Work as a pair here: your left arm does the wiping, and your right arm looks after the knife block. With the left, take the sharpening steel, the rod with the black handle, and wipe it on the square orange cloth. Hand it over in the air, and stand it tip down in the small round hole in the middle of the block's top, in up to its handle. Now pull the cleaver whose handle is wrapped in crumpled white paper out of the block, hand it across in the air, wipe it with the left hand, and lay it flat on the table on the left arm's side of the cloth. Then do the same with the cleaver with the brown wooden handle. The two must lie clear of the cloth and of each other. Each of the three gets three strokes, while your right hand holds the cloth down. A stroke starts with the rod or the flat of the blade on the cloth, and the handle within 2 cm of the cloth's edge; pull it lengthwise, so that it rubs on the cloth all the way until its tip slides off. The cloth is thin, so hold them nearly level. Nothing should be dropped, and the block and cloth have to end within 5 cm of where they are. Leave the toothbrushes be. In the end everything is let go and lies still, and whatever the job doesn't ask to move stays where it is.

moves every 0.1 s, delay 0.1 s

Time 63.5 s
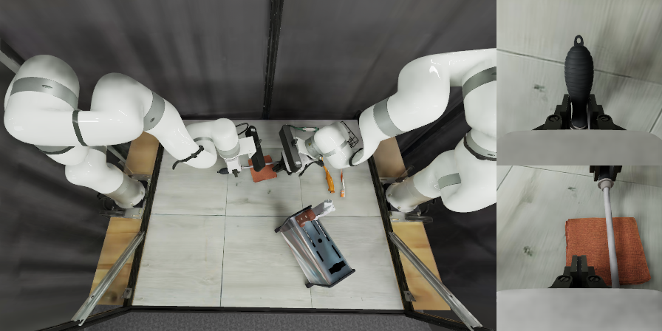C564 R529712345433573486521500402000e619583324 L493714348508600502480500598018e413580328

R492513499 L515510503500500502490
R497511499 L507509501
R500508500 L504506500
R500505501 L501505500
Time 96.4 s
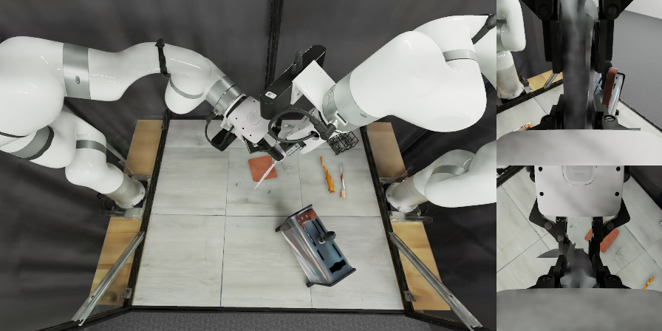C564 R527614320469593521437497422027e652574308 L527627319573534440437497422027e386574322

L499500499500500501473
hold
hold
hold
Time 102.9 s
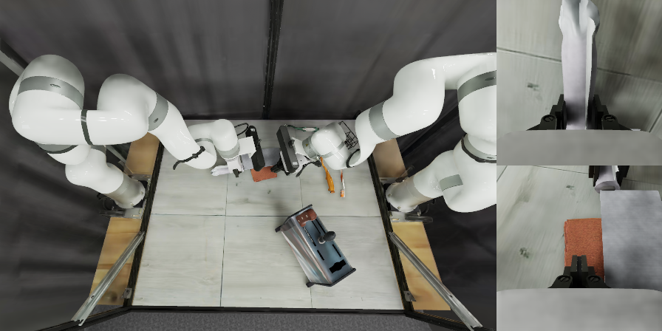C564 R528713346434574486520500402000e617584322 L494717350511599502480500598027e414581330

R498512499 L507509501
R500508500 L503507501500500502490
R500505500 L501504500
R500503500 L500503500
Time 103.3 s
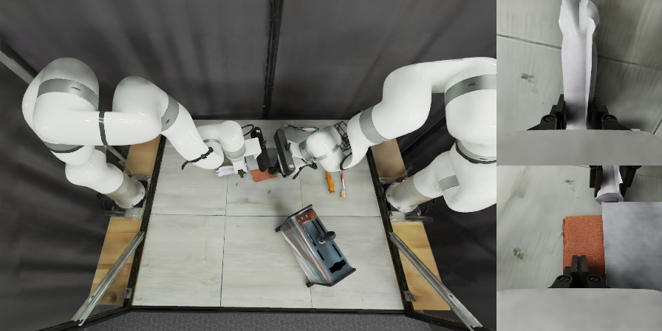C564 R527716345434574486521500402000e613586322 L496719350510600502480500598027e418583331

R501502500 L498502499
R502502500 L498502499
R502502500 L498502499
R502502500 L498502499
R502502500 L498501499
R501502500 L498501499
R501502500 L498501500
R501502500
R502502500
R502501500
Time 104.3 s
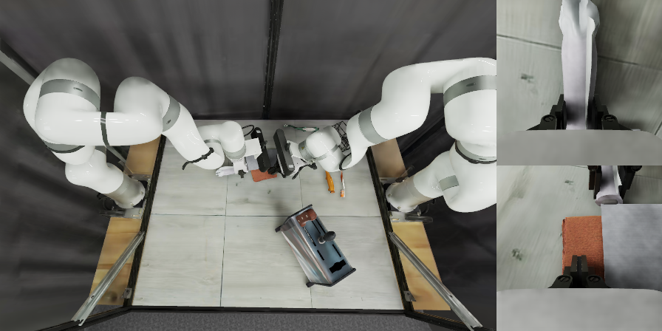C564 R526717345434574486521500402000e613586322 L496719350509600502480499598027e418583330

R501501500
R501502500 L495500499
R502502500 L491500498
R502502500 L482500496
R502502500 L474500494
R502502500 L469500493
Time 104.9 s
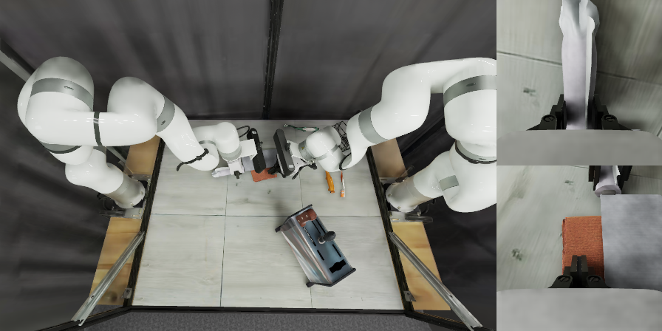C564 R526717345434574486521500402000e613586322 L489719348509600502480499598027e414581329

R501502500 L468500493
R501502500 L468500493
R502502500 L468499494499500501490
R502502500 L469499494
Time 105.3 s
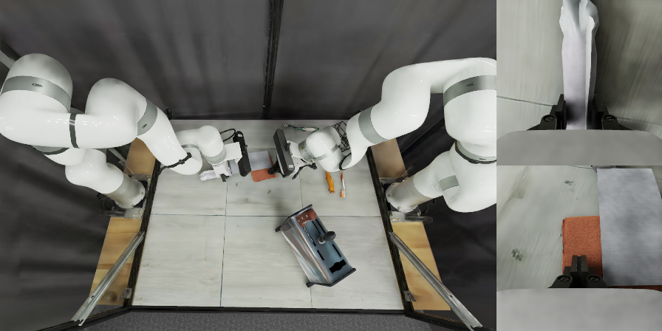C564 R526717345434574486521500402000e613586322 L475720345508600501480500598027e406578327

R502502500 L470499493500500501490
R502502499 L469499493
R502502499 L469499493500500501490
R502502500 L470499493
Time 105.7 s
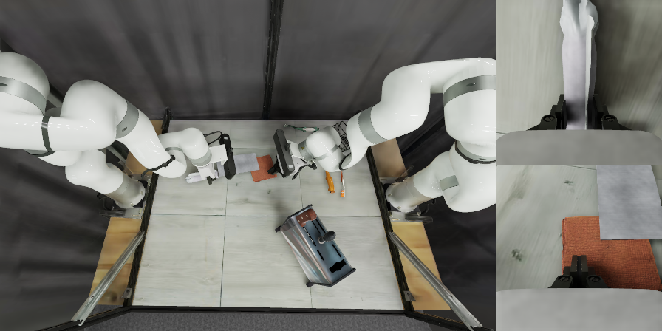C564 R526717345434574486521500402000e613586322 L462720343506600501480500598027e396576324

R502502500 L470499493500500501490
R502502500 L475496494
R502502500 L480493496500500501490
R502502500 L503489501
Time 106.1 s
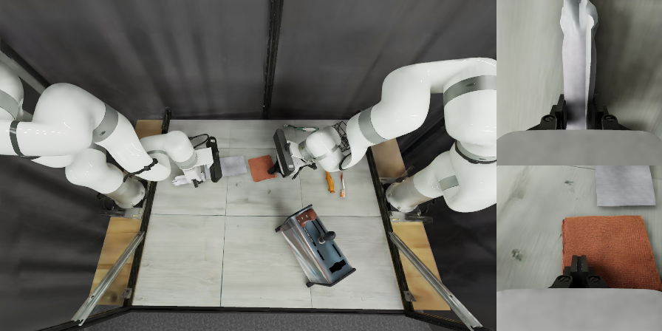C564 R526717345434574486521500402000e613586322 L449719340503600501480500598027e389575322

R502502499 L522488505
R502502499 L547490510500500499490
R502502500 L562494514
R502502500 L572496516500500500490
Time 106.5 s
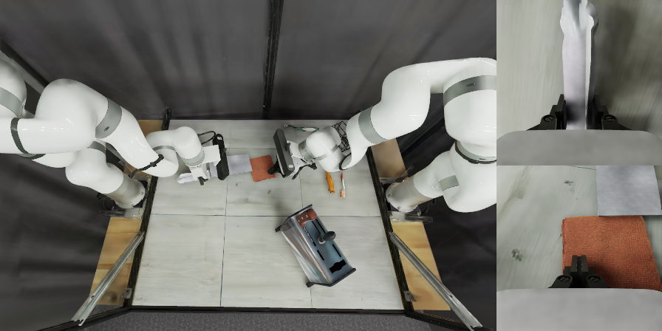C564 R526717345434574486521500402000e613586322 L464716343502600500480500598027e395576324

R502502500 L574497516
R502502500 L569498515500500500490
R502502500 L561499514
R502502500 L542503509
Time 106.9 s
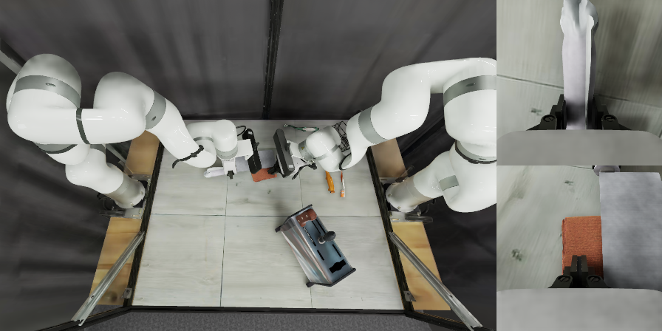C564 R526717345434574486521500402000e613586322 L489717348499600500481500598027e413581330

R502502499 L526505506
R502502499 L512506502
R502502500 L507504502
R502502500 L496502499
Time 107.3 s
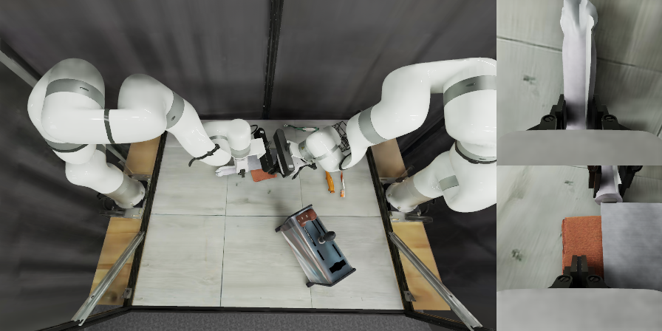C564 R526717345434574486521500402000e613586322 L496719350500600500481500598027e419583331

R502502500 L487500497
R502502500 L476500495
R502502500 L471500494
R502502500 L468500493
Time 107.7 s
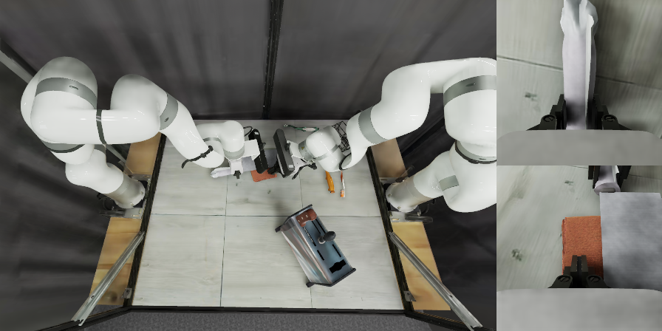C564 R526717345434574486521500402000e613586322 L487719348500600500481500598027e415581330

R502502499 L468499493
R502502499 L468499493500500501490
R502502500 L469499493500500502490
R502502500 L470499493
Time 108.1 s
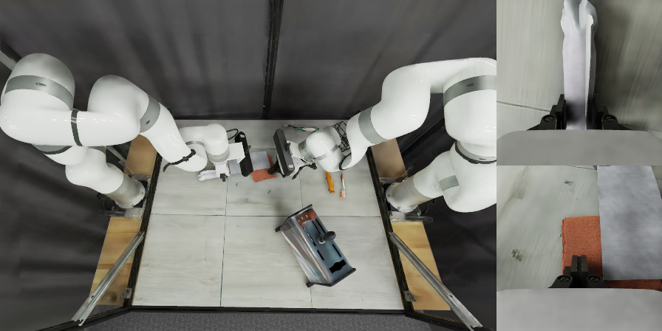C564 R526717345434574486521500402000e613586322 L474719345498600500481500598027e407578328

R502502500 L469499493499500501490
R502502500 L469499493
R502502500 L469499494500499501490
R502502500 L470499494
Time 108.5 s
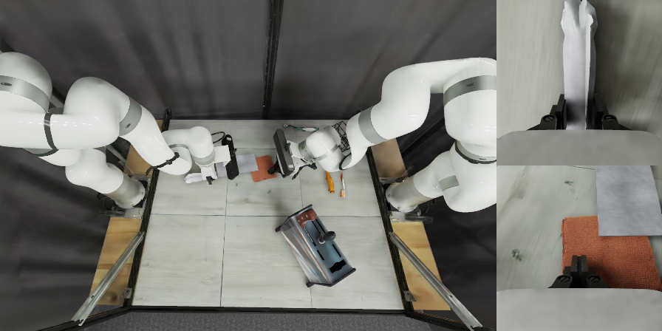C564 R526717345434574486521500402000e613586322 L460719342497600499480500598027e398576325

R502502500 L471499494500500501490
R502502500 L478495495
R502502500 L487491497
R502502500 L512489502500500499490
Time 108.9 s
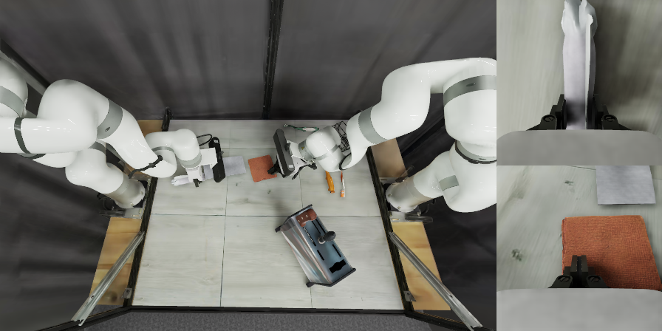C564 R526717345434574486521500402000e613586322 L449718340494600499480500598027e392575323

R502502500 L531490507
R502502500 L554492512500500500490
R502502500 L567495515
R502502500 L575496516500500500490
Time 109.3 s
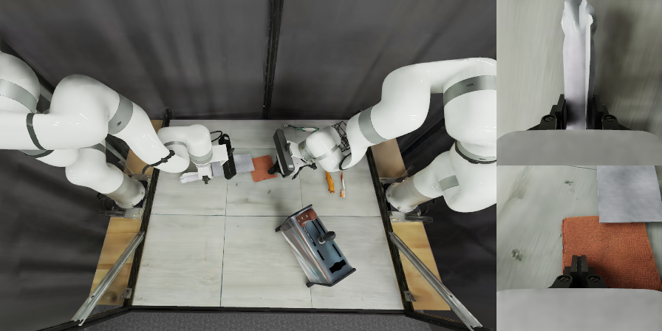C564 R526717345434574486521500402000e613586322 L466716343492600498480500598027e400577326

R502502500 L574497516
R502502500 L565499514
R502502500 L554501512500500499490
R502502500 L534504508
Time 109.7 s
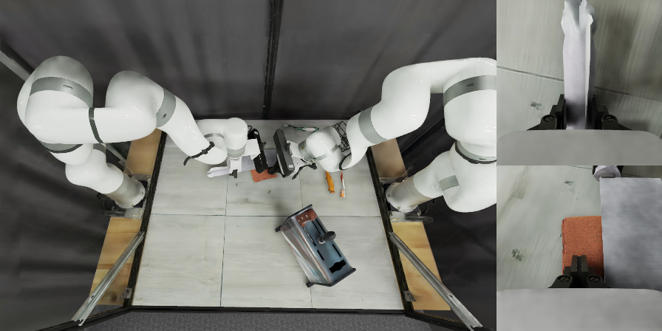C564 R526717345434574486521500402000e613586322 L491717349490599497480500598027e417583331

R502502500 L521506505
R502502500 L509505502
R502502500 L503503500
R502502500 L491501498
